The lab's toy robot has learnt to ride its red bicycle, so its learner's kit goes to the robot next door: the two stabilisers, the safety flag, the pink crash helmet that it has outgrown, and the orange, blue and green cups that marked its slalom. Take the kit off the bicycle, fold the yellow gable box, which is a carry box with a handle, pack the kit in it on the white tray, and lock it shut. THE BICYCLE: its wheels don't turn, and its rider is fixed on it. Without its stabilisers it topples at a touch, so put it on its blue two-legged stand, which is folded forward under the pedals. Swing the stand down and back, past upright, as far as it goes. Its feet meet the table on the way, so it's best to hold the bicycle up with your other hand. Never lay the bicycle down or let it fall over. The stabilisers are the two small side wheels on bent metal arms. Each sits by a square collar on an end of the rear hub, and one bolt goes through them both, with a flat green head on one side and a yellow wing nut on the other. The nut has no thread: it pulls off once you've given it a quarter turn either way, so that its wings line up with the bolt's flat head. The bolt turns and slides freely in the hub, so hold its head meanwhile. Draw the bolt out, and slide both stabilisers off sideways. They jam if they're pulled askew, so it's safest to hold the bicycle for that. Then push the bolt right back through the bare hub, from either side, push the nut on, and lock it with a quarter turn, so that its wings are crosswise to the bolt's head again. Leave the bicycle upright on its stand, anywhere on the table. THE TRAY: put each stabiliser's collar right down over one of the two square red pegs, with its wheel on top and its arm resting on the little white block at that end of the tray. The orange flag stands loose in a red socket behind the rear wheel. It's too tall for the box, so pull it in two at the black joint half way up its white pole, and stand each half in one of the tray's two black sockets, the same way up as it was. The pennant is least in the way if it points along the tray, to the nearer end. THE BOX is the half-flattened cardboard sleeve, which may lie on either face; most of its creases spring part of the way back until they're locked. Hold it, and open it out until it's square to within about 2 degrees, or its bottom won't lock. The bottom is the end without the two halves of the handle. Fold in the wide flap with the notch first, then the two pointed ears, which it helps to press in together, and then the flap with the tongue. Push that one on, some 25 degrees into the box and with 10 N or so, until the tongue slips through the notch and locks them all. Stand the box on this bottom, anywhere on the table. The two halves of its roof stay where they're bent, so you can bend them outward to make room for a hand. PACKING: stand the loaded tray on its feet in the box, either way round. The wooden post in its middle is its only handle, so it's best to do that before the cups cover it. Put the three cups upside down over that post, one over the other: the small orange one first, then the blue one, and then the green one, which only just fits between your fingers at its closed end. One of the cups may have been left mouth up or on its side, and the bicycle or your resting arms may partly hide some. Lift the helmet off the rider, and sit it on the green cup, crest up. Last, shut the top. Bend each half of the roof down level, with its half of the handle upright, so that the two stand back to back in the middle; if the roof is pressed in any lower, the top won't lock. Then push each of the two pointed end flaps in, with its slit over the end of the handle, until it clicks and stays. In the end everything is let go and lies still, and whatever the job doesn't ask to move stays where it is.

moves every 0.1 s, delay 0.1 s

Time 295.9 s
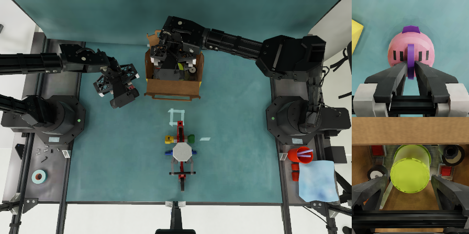C577 R497662333505600496400505508065 L447675318501600500413501451008

R499448500 L515452498497509500492
R500467499 L513454498497509500492
R501480500501502502500 L511459497497509501492
R506483496500504502500 L513460497497510501492
R511482493500506501500 L515460497497510501492
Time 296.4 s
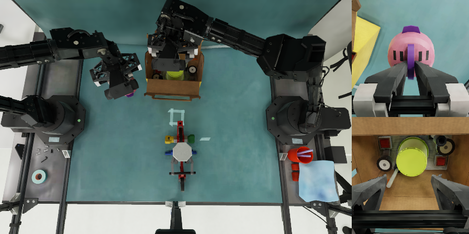C577 R498651333505600496400506508065 L452657318500600496408499462008

R515481491501506501500 L516462496497511501492
R523482486501509501500 L520468496497511501492
R530482480500512501500 L524471496497510501492
R534481477500513501500 L527472495497510501492
R522485482500508501500 L519483496498507501492
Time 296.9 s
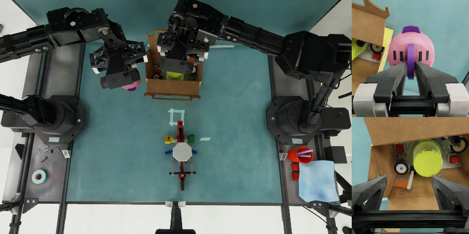C577 R507647329506600495403507522065 L460641318500600493403498475008

R522487481501507501500 L522488496498507499492
R527487478501510502500 L529490498498508498492
R533485475501512503500 L536487499498509497492
R522488482501508503500 L525492498499506498492
R522490483501507503500 L525498501499506499492
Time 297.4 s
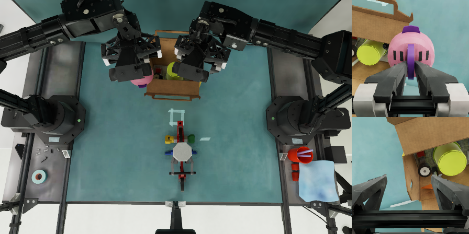C577 R520642320504600495407506537065 L472633318502600492401501485008

R526490480501509503500 L530502505500508499492
R532488476501511504500 L536504508500509498492
R521490483501508504500 L525504504500506498492
R522492483501508505500 L524507508501506499492
R526493480501509506500 L527511512501508499492
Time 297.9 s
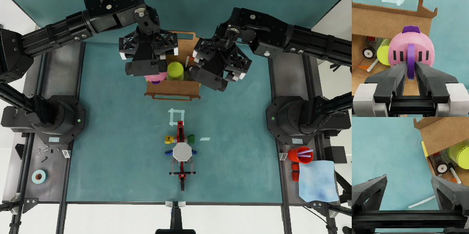C577 R531639314499600496413501549065 L483634322504600492400503494008

R532490476501511507500 L532515517501509500492
R533490475500511508500 L530516522502509500492
R532492477500510509500 L527517524502508501492
R527493479500509509500 L522515525502507501492
R519497484500506506500 L515510519502505500492
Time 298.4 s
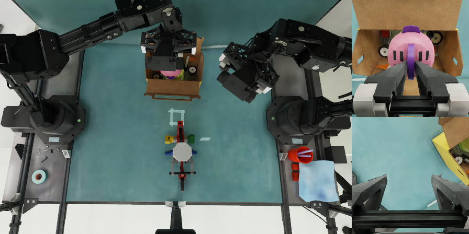C577 R545634304486599499423490563065 L496641330502600495400503508008

R515498487500505505500 L507505510
R513499489500504505500 L503500504
R511499490500504505500 L502499501
R508500492499503504500
R506501493499503503500
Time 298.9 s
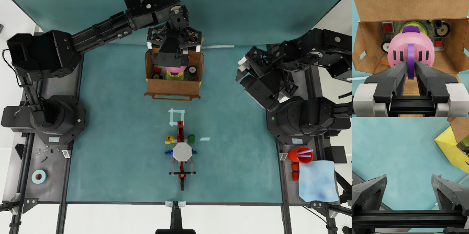C577 R551632300478598500428484567065 L498643333502600496400503510008

R505501493499503503500
R504501494499502502500
R504501494499502502500
R504502494499502502500
R501502495
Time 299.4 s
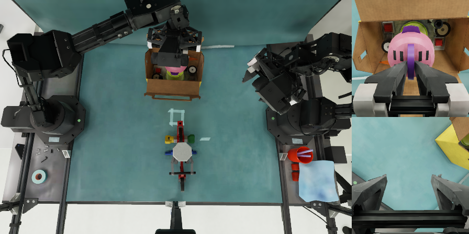C577 R555631298473596501431480569065 L498643333502600496401503510008

R499503497
R497503498
R497503498
R497503498
R497503498
R497503499
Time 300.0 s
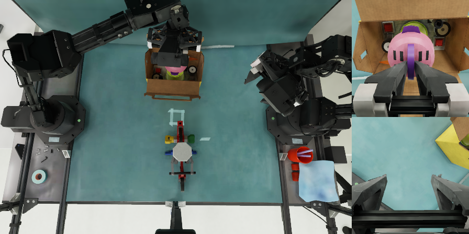C577 R555631297472596501431479570065 L498643333503600496401503510008

R498502500
hold
hold
hold
hold
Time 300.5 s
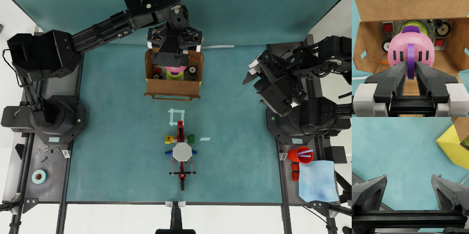C577 R555632297473596500431480570065 L498643333502600496401503510008

L498502504500498501492
L495503508500496501492
L495503507500497501492
L496502505
L497515502
L497528501
L497523500
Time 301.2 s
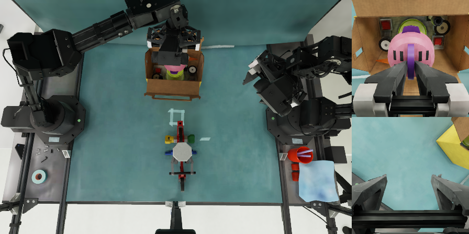C577 R555632297473596500431480570065 L497646335502600496400502508008

L497520500
L497519500
L497519500
L497514500
L497511500
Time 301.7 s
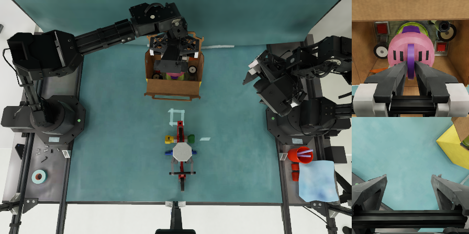C577 R555632297473596500431480570065 L497656335502600496400502507008

L497510500
L497510500
L497510500
L496510500
L496510500
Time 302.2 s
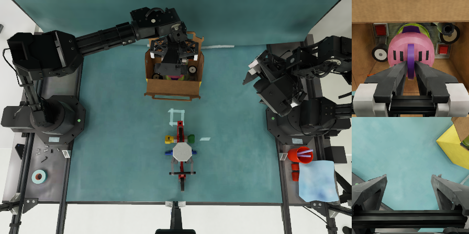C577 R555632297473596500431480570065 L497660335502600496400503507008

L497510500
L497507500
L497505500
L497503500
L496503500
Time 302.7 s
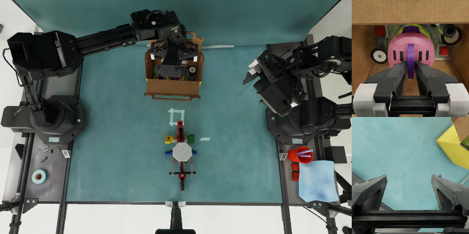C577 R555632297473596500431480570065 L497661335503600496400503507008

L497503500
L497503500
L498502500
hold
hold
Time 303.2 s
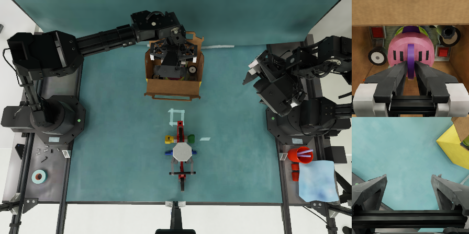C577 R555632297473596500431480570065 L497662335502600496400502507008

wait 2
R495499505499504500500 L500499500500500500518
R491498511498507501500 L500499500500500500518
R490498514498509502500 L500484500500500500515
R491497514498509502500 L500469500
R491497512498507502500 L502457501
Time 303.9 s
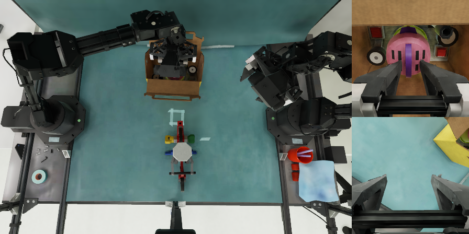C577 R552631300472596500437482576065 L496660335500600495400500507026

R494497509498505501500 L502464501
R492497511498507502500 L502466500
R489496514497508502500 L502465499501498497500
R487496518497510503500 L502471496502496497508
R486495520497511503500 L502478494502495496508
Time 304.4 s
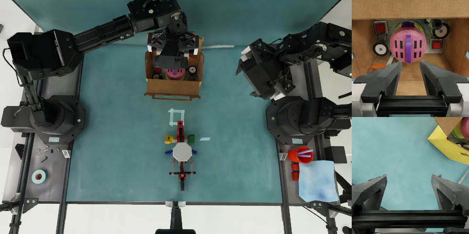C577 R548631305471596499445484582065 L496649335499600495400500506029

R485496520497511503500 L503481483505490494505
R485495520497511503500 L503482474507484492500
R484495521497510504500 L503483465508483490500
R484495521496510504500 L501485463508483490500
R484494522497510504468 L499486465507483490500
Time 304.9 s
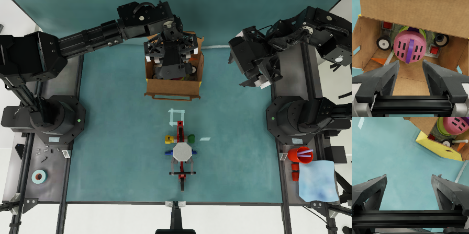C577 R542630312468595499457486589065 L496645328507600503402508484034

R484494523497510505468 L497488468507482489500
R484493523497510505480 L496490469507482489500
R484493524497511505500 L496490470507483488500
R483493524497510505500 L495490470507483488500
R483493524497510505500 L494491471507483487500
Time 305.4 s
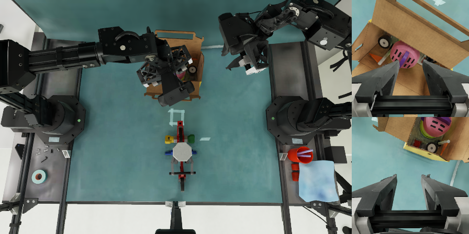C577 R534629322463593499472490595035 L493642314520596518415526454034

R482492524497510506500 L493491471506484487500
R482492525497509506500 L492491473506484486500
R482492526497509506500 L491492475506484486500
R482491526497510507500 L491493476506485486500
R482491526497510507500 L490494478505485485500
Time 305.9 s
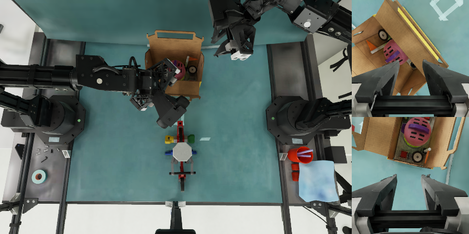C577 R526628332457590499485494599035 L489640303530590532438544435034

R482491526497509507500 L490494478505485485500
R482490527498509507500 L490496479505485484500
R482489526498509507500 L490497480505486484500
R484489523498507507500 L490498481505487484500
R486490521499506507500 L490497483505487483500
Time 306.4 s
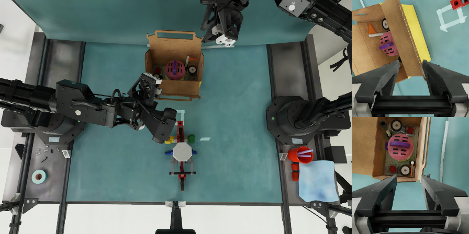C577 R518627342450587500497499600035 L483639295539580545468558425034

R489491517499506506500 L490498485505487484500
R491492514500505505500 L490498486505488484500
R493493511500504504500 L494499491504493489500
R493493510500503504500 L498499494503498494500
R493497509501503504500 L500498498502500497500
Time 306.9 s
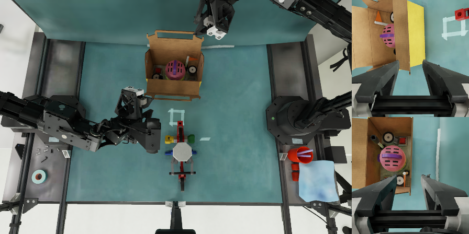C577 R513627347447585501503501600035 L479640290545571555492564424034

R493500507501502503500 L501499499502499497500
R495500505501502503500 L504502501502500498500
R496498502 L506505503
R497496501 L506508503501500499500
R499496500 L505509504
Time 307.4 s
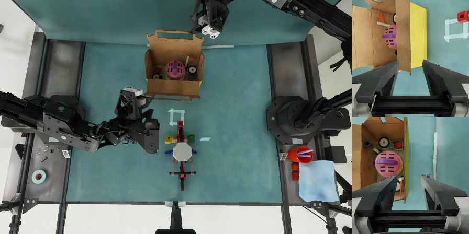C577 R510630350445584502505501600035 L479640291547569555494565424034

R499496499 L506510506
R498497499 L506510506
R498497499 L506510506
R499496499 L504508504
R500494498 L503506502
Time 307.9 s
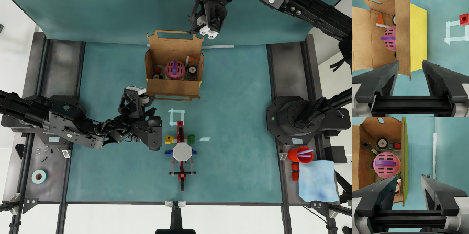C577 R510631350445584502505501600035 L481642293547569556495565424034

R500494498 L502504502
R500494498 L502505501
R500494497 L502505501
R501495498 L502505501
R502495499 L502503501
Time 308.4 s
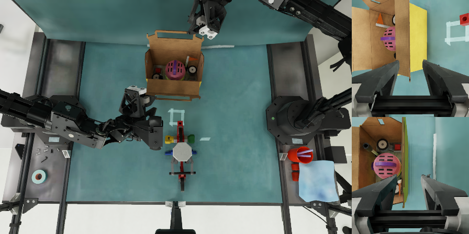C577 R509631350444583502505501600035 L481643293547569556495565424034

R502496499
R501497499
hold
hold
hold
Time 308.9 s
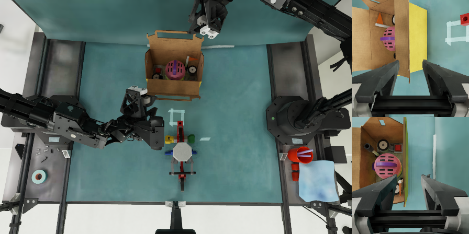C577 R509629350444583503505500600035 L482643293546568556495566425034

R499501497496501500500 L501499502501499499500
R498502494492502500500 L502499504
R498501495493501500500 L505504508
R499502499496501500500 L508510511
R492511502 L510514514
R485521503 L510515514
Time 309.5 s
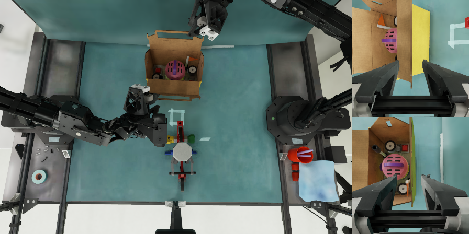C577 R509629348443582498507507600035 L484646297546567557496566425034

R486521503 L507511510
R490518500 L504507506
R495513500 L501503503
R498510502
R499509502
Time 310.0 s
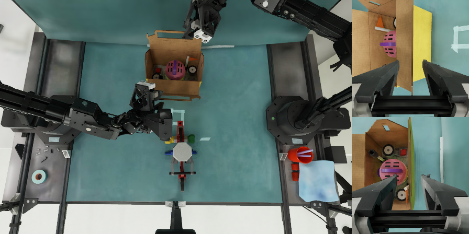C577 R505633348442582499507506600035 L486649300546567557496566425034

R499509502
R499509502499500498465 L499501500500499500466
R499509502499500498465 L500500500500499500466
R499506502500500499479 L500500500500499500480
R500503501
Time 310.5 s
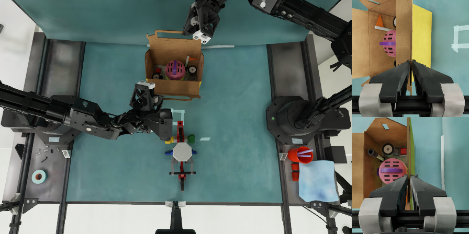C577 R505635348443582498507507600002 L486649300546567558497566425001

R500503501
R500503501
R499504495498500500498 L501487507494500500500
R499506488496500500498 L501475514488500501500
R500506488496500500498 L501475514489499499500
R499508484495499499498 L501472522488498497500
R499509481494499499498 L502471528486499498500
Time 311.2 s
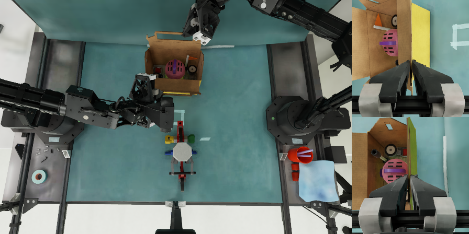C577 R505635346442582497508510599002 L486645303544574550494558419001

R499512481493499499498 L502472537483499498500
R500513483493499500498 L502475543482498497500
R500508488496499500498 L502483530488498496500
R499507488496499500498 L501491531488497497500
R499509486496499500498 L501498534486499498500
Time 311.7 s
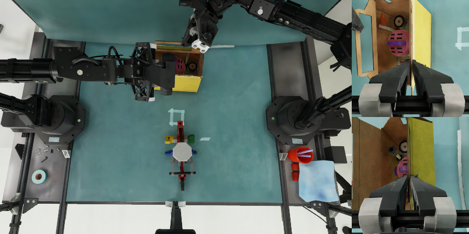C577 R505640341443582490508518598002 L487637316544583533494539408001

R499511485496499501498 L502505538486498498500
R499511486497499501498 L501512535488497499500
R499510489 L501515525489498500500
R500505492 L501511512493499500500
R500503494 L501511506496500500500
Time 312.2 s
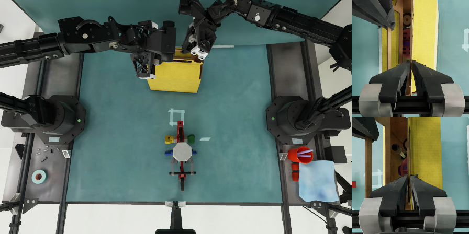C577 R504645337442581487508522597002 L487640330544587521496525403001

R501503495499498500498 L501511504
R501504496 L501512504
R501503496 L501511503
R501503496 L501510502498501499500
R501503496 L501509501
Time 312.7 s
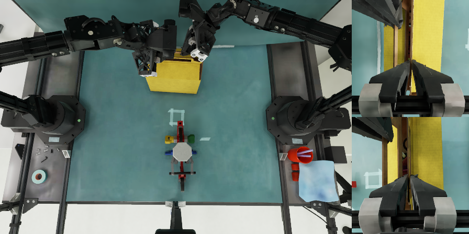C577 R504646337442580486508522597002 L488644333544588520496524403001

R501504495 L501510501
R501504495 L501510501
R501503496 L501506500
R500501496 L501504499
R501501496 L500502499
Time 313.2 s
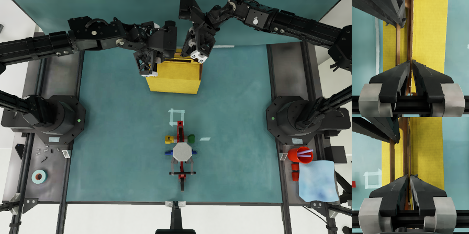C577 R504647336442580486508522597002 L488647334544588520496524403001

R501501496
R501500497
R500499497
R500499498
hold
